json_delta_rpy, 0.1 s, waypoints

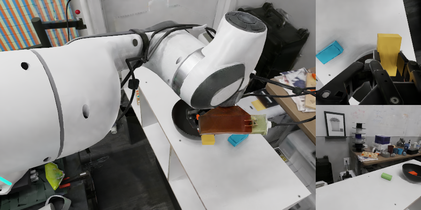R 584 -144 428, 1 4 -100, -95 30 1, 31. Camera 339 -445 974, 20 61 -77, 95 -31 0

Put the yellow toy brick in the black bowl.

{"arm": {"position": {"x": 1.2, "y": 63.5, "z": -4.5}, "rotation": {"roll": -2.5, "pitch": 0.4, "yaw": 5.7}, "grip": 0.00}}
